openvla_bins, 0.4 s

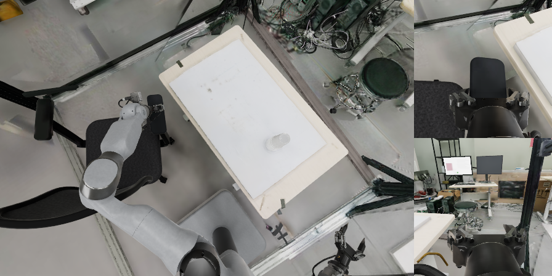R 656 413 867, 68 -62 40, 71 69 -13, 88. L -286 -168 1109, 8 -24 97, 98 -18 -12, 88. Camera 1049, -1 -20 -98

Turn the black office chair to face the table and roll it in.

128 128 128 128 128 128 255 129 126 135 128 128 128 255
